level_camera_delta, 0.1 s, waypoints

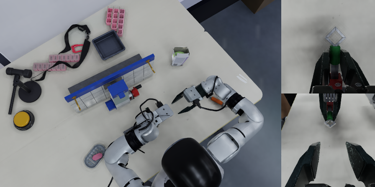R 147 1062 267, -76 48 -45, -51 0 86, 43. L 61 1091 212, 28 95 16, 51 0 -86, 15. Camera 1139, 0 96 29, 100 0 0

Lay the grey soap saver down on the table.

R498499501498501502499 L496515504501497503485
